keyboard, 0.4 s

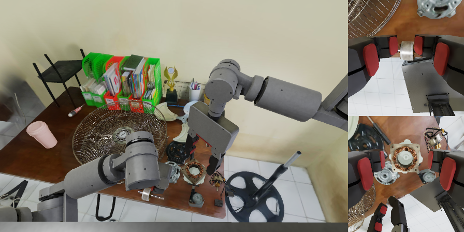R 116 663 400, -5 100 2, 66 4 -75, 106. L -121 745 313, -9 98 18, 96 13 -26, 32. Base. Camera 799, 0 70 72, 100 0 0

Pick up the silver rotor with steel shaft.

R> x1 L> a2 r6 s1 z53
